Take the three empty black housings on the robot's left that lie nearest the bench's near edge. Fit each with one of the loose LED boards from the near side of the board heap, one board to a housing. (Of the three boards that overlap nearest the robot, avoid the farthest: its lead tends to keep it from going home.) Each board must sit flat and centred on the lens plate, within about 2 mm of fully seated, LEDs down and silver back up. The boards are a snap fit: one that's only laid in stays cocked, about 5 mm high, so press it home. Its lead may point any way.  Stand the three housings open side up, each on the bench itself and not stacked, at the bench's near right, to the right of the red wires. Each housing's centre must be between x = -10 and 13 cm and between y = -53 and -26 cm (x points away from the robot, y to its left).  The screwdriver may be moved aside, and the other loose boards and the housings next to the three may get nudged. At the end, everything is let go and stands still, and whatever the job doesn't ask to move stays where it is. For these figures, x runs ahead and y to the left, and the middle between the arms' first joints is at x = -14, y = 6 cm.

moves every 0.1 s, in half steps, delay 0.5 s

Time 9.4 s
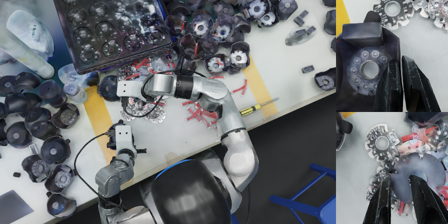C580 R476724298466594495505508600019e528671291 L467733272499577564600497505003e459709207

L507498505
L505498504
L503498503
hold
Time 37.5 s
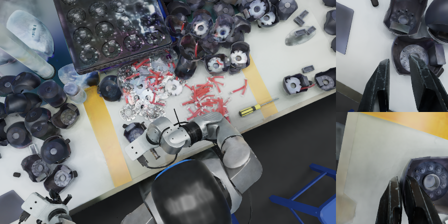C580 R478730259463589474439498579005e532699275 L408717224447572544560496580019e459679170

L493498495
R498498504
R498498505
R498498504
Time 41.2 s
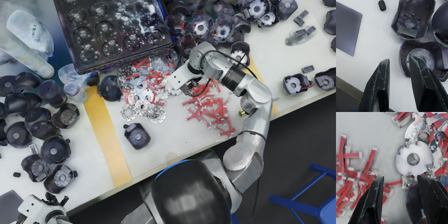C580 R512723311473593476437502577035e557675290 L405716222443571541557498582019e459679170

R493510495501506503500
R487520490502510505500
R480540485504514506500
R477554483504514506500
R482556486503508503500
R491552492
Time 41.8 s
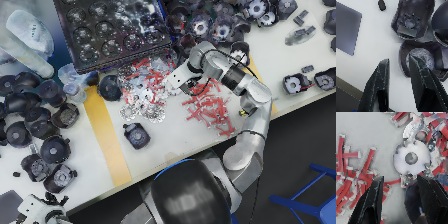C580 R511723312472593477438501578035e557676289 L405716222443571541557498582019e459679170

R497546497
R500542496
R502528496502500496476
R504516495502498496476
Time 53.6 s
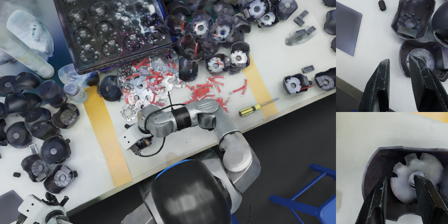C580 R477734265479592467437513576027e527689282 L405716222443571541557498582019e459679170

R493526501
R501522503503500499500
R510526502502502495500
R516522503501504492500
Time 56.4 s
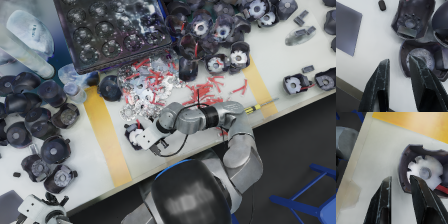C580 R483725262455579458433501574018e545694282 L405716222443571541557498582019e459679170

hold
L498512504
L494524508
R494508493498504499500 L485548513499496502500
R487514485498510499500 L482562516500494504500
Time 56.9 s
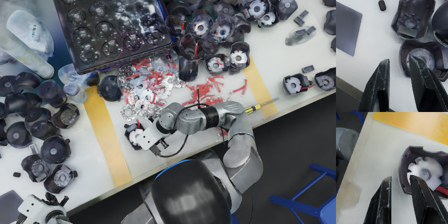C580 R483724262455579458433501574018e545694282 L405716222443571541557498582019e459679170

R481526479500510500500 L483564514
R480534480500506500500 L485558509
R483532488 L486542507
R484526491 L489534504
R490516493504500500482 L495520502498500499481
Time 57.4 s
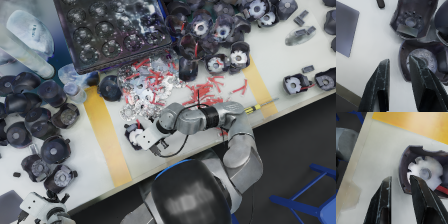C580 R482725261454578458434501575018e544695281 L404721224443571541557498582019e458682171

R495508496503500499482 L498508504500500500481
R498504499503498499493 L500502504500500500493
R501504498501498498495 L501502503500502500493
R500504500502498501495 L501502503500502500493
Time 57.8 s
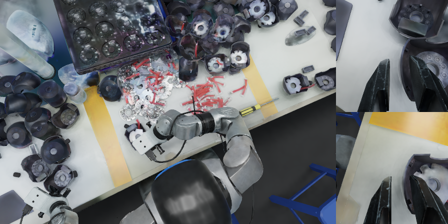C580 R479729258453578459437502578018e542698278 L402730226441571540555499583019e457687174

R500504500502500501495
hold
hold
R502494501 L504494500
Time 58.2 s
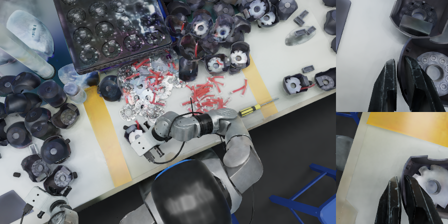C580 R478730258452578460437502578006e542698277 L401731226441571539555499583007e457687175

R504486502 L506486501
R509468504 L512466503
R508450506 L512446507
R505450504 L509446508
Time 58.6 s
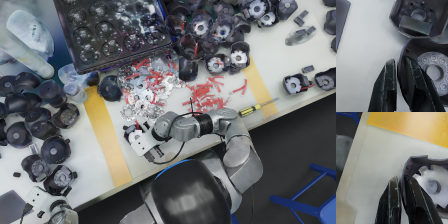C580 R478730257452578460436501577006e542698278 L401731226441571540555499583007e457687175

R504460500 L507456510
R503476499 L503474508
R500484500 L501484507
R498490499 L500490504
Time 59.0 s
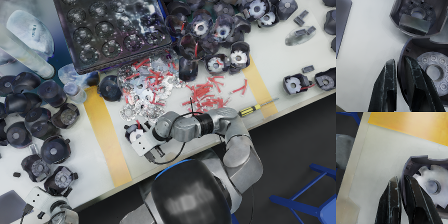C580 R479728258453579461437501578006e541698278 L402729225442572538555501583007e457686175

R497492501 L500492504
R498492499 L498492504
R496492498 L499494502
R496494498 L499496502
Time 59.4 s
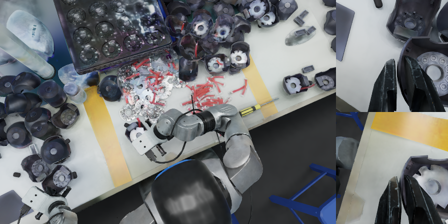C580 R480723259453579461437501578006e541696280 L403723226442571539556500583007e457684174

R498496499
hold
hold
hold
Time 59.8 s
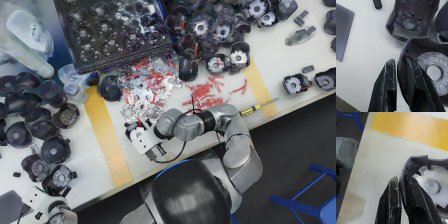C580 R480723259452579461437501578006e541696280 L403723227441571540556500583007e456684174

hold
R508496508500502500495 L510498507504506500493
R517492516500506500495 L519496511510512498493
R541484536500518500495 L541490527523528497493
R559478550498526499495 L554486537532540497493
R581466568499536502495 L569482548539550495493
R592458580498542504495 L573478552541556496493
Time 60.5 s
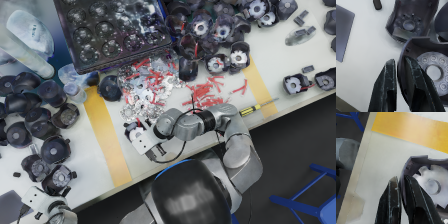C580 R480722259452578461437501578006e540696280 L403722227441571540556500583007e456684174

R597454586500544504495 L587480556543562497493
R593452587502544505495 L597484558541566496493
R592452589504542506495 L613492565533574499493
R594452589502544505495 L623500569524580504493
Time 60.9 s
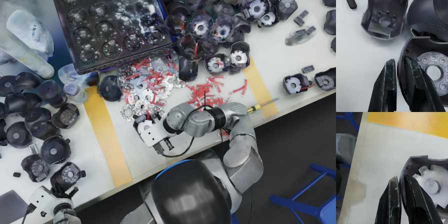C580 R488719265448579466446501584006e549694280 L411721232453566559569486571007e461684171

R598452595502546505495 L630512572509584515493
R603454598503550503495e563456460 L634520572497584523493
R611460601503554503495e559452460 L633530569482578531493e443514549
R613464602503554503495 L630534566475572537493e433514567
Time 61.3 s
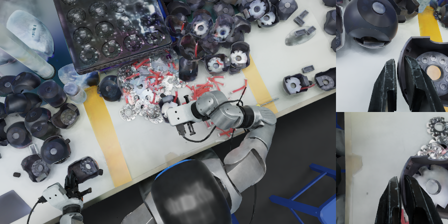C580 R505713279441578480469501595006e567691276 L426717241481548586589470536007e465686169

R612470604501558507495 L611540551471560537493
R618476604503562503495 L598540536470552533493
R623492602500568500495 L584540528473542527493
R630504603501572498495e513474495 L577540523474540525493
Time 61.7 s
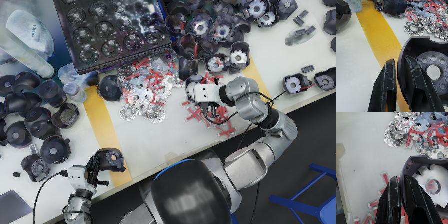C580 R523706294437577497496501600006e578686269 L446718255520543588597480488007e459688175

R630522597498578499495e507484499 L558548512477530518493
R630534592497582501495 L542554503481520513493
R622554584497584503495 L523552497489510506493
R625570579494588499495 L507542499494504504493
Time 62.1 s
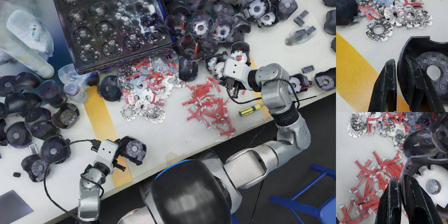C580 R541702310436575518529502596006e583681264 L464721266538560571589498454007e447690188

R623582569491588496495 L504524502499502502514
R620584564490586493495 L505510502500502500512
R605578548490574493495 L505504502500502500509
R594570535490562493495 L504502502
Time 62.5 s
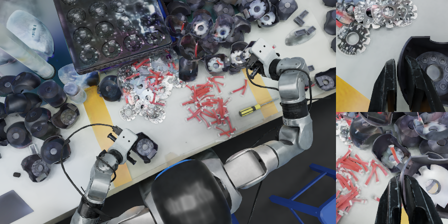C580 R561706327449574544567503574006e583680265 L473727269542571557580501440007e443692200

R569558517492540492495 L505502502
R551550507495524491495 L505500502
R531542498497510492495
R522532499499506493495
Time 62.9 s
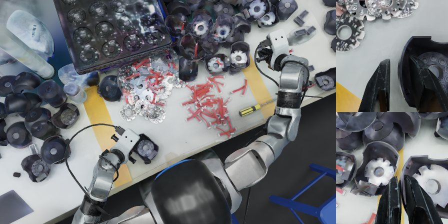C580 R577718340473574561594506533005e577685271 L473731269541572556579501439018e443693201

R516516498499502493514
R514512493496502494514
R513508490496500494511
R513500495499500493500
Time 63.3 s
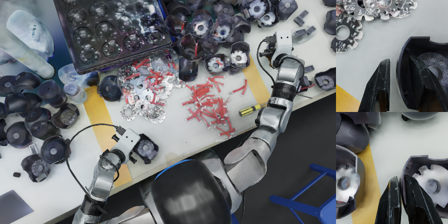C580 R586728344488577563599507511005e572685277 L474731269542572555579501439018e444694201

R513498495499500493500
R512498497498500495500
R511498496
R508500497
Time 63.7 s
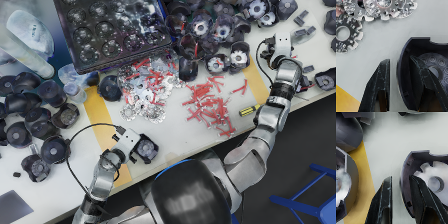C580 R586731344489576564599506510017e571685277 L474731269542572555579501439018e444694201

R504498502
hold
hold
hold
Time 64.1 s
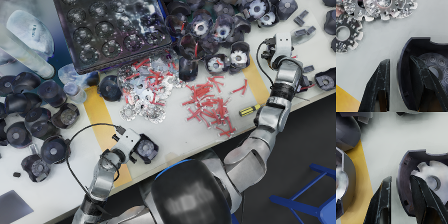C580 R587731344490577563599505509018e571685277 L474731269542572555579501439018e444694201

hold
R501486498 L498488499503500497500
R501474494 L497478497
R495448487503498499518 L492454494508502492500
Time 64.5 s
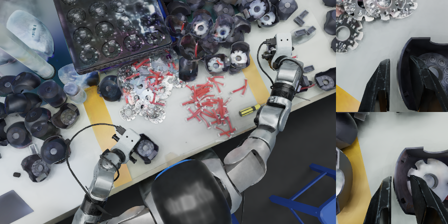C580 R588731344491577563600504509018e571685277 L474731269542572555579501439018e443694201

R490428483505496502518 L490438493508504491500
R468430479515486505510 L475450513502512495540
R451440476524478504500 L469466535496518500540
R426450470537464505500 L455494552484524506540
R414446467545458507500 L451518553474526510523
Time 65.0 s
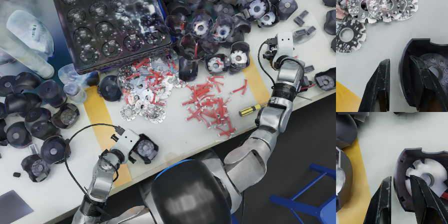C580 R589730343492578562600502510018e572685277 L473730269541571556579502439018e443693201

R396436459557446505500 L448530554471528516511
R387424455566440505500 L448536549471528520500
R382422446568436504500 L453532536478520521500
R383422444569436502500 L460526526484514517500
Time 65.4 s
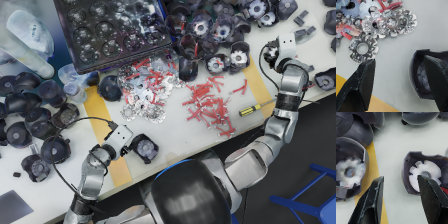C580 R584720339487573567598500519036e576689268 L470720273549569554573502431057e440688205

R386428441567438501500 L475516513490506509500
R388434438565438500500 L483504508
R386442430564436500500 L489498504
R386446426564436500500 L493494506
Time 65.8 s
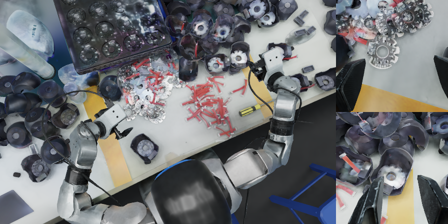C580 R567712331461550578588493548036e576697253 L464722283550579535559498419073e438685221

R386452422564436500500 L493492506
R386454422564436500500 L492492508
R388460418564434500500 L493492506
R387462415562434499500 L494494504
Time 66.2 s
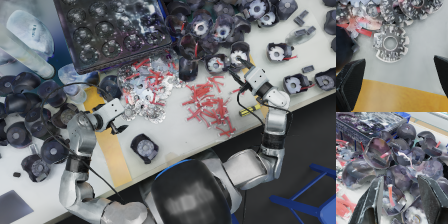C580 R546700322432520570564470571036e572702245 L460726285548584526554496416073e439683227

R387466413559434500500 L497496501
R387468413559434500500
R398472420555438500500
R406476426548444499500
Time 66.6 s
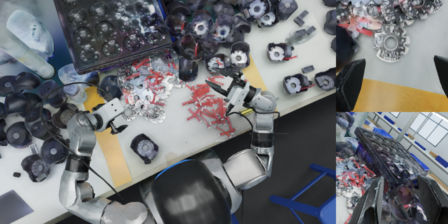C580 R526691310409498541534441573036e567705247 L460726285547584527554496416073e439683227

R433486444533460499500e479488548
R453492462522472499500e491486535
R477500479508486501500
R487496490500492504500
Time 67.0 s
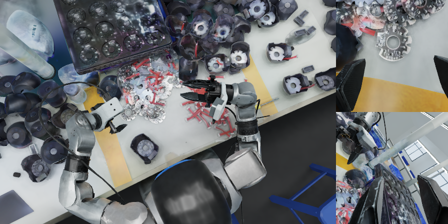C580 R505683296400492500507415552036e560706257 L459725286547584527555497417073e439683227

R497496497496498505500
R498496499496498505500
R500494500496500505500
R500494500496500505500
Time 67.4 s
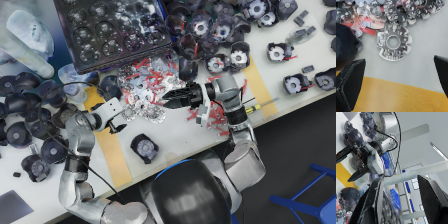C580 R494680288403498475494405532036e556705265 L459725286547584528555497417073e439683227

R500494500
R501496498
R501496498
hold
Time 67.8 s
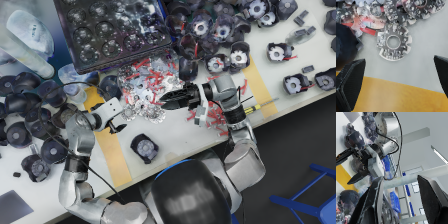C580 R493680287404498473494405531036e556704266 L459725286547584528555497417073e439683227

hold
hold
hold
L507510505500506500500
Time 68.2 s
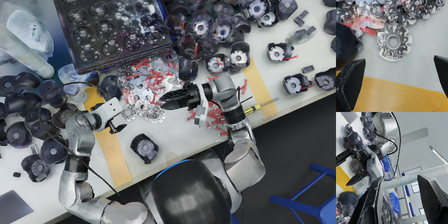C580 R493680287404496473495405532036e555704266 L459725286547584528555497417073e439683227

L513520510502514501500
L519540517500518500500
L522554519499520502500
L516554518499514502500
L507552514498506504500
L502542510
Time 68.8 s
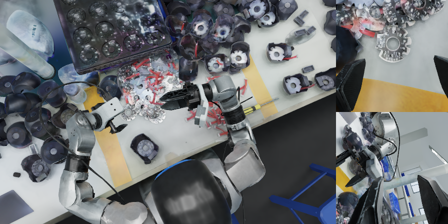C580 R493680287404495474495406533036e555705266 L460726286548583527553497415073e439684228

L503538508
L501526503499500502477
L501518498498500499477
L500510496498500499486
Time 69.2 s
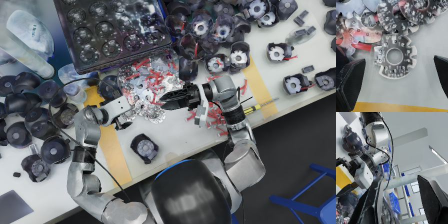C580 R493680287404495474495406533036e555705266 L464733289551583523544497410073e443687233

L502510496498500499494
L502510495496500500494
L502510495496500500494
L502510495496500500504
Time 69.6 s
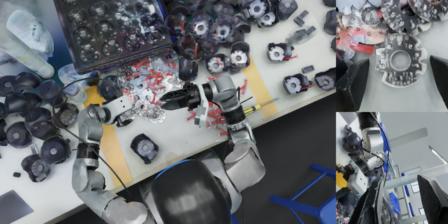C580 R493680287404495474496406533036e555705266 L464737291550584523544498410060e445689235

L502508495
L498500486
L492494479
L492468473
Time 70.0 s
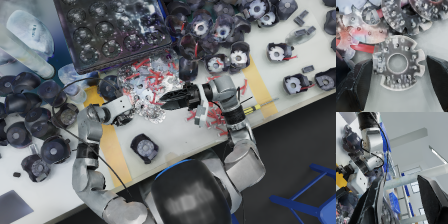C580 R493680287404495474496406533036e555705266 L464738291550583523544499410057e445689235

L497444472
L504436482
L509446489
L507464499
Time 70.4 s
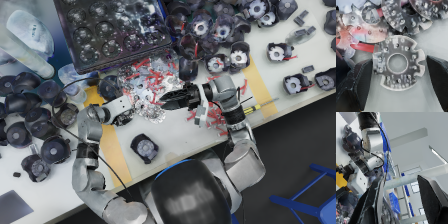C580 R493680287404495474496406533036e555705266 L464738291550583523544499410057e445689235

L503476503
L502486505
L502488505
L502488505
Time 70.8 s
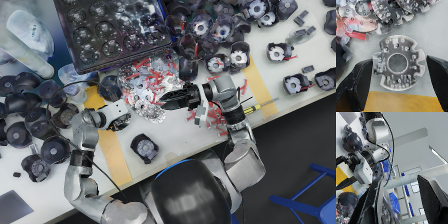C580 R493680287404495474496406533036e555705266 L462732286549585521545497411057e441686230

L500492504
L498494504
hold
hold
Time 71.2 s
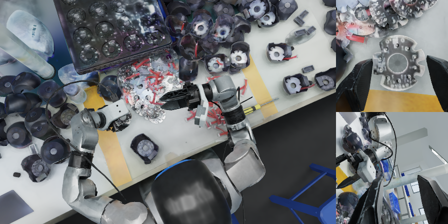C580 R493680287404495474496406533036e555705266 L463729285549584521544496410057e440685229

hold
hold
L503492499499496493500
L508484497496492485500
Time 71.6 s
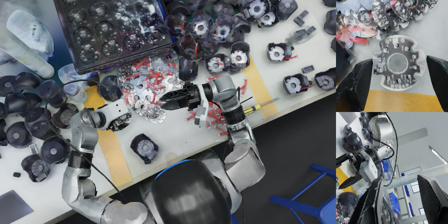C580 R493680287404495474496406533036e555705266 L463728286550584522544497410057e440684229

L518460495492482464500
L528442491486476448500
L536422487480468430500
L541414487478466420500
L541410485476470415500
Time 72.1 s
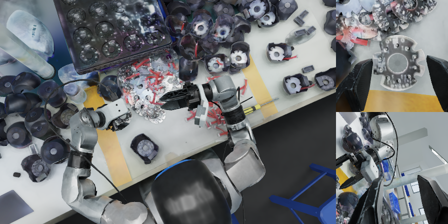C580 R493680287404495474496406533036e555705266 L463727286551583522545496411057e440684229

L544410484478476412500
L541414485478482410500
L540418485479486408500
L536420487479488408500
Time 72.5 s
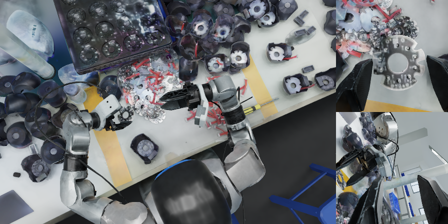C580 R493680287404495474496406533036e555705266 L466718285567570525552479417057e440684228

L534422487479492408500
L531428485481494415500
L526434485484496421500
L521450487488498442500
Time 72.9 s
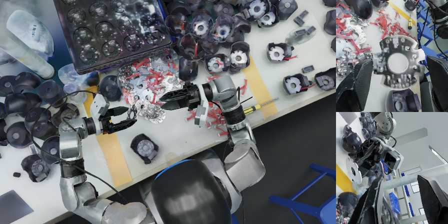C580 R493680287404495474496406533036e555705266 L474702283591527532542439433057e440688225

L518462488494500460500
L511480490495502481500
L510492491498504490500
L510498493500504496500
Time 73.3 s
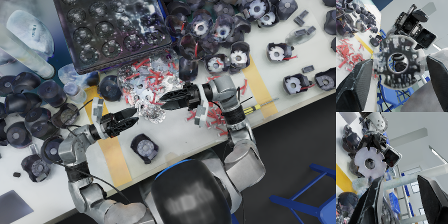C580 R493680287404495474496406533036e555705266 L479690282591483539509418443057e445695223

L510502493
L510502493e495498496
L509502495e495496496
L507502494
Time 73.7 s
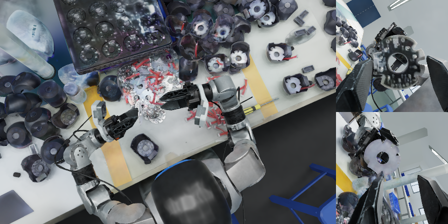C580 R493680287404495474496406533036e555705266 L480684281584466542492416446057e448700222

L506500496
hold
hold
hold
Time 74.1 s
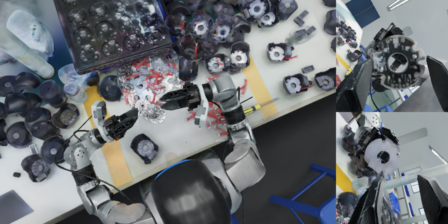C580 R493680287404495474496406533036e555705266 L480684281584465541491416446057e448700221

hold
hold
hold
R488502497498496499500
